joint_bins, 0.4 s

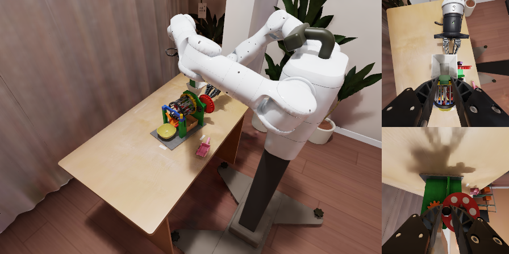R joints 11 -45 -64 -79 -95 32 -41, 445 -131 129, 15 85 -50, -99 17 0, 16. L joints -19 -81 21 -60 -48 33 -72, 490 -50 287, -4 -26 -96, -99 16 0, 28. Camera -54 745 856, 41 -59 -69, -82 -57 0

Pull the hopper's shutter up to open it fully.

128 128 128 128 128 128 128 0 111 138 128 119 131 123 117 84
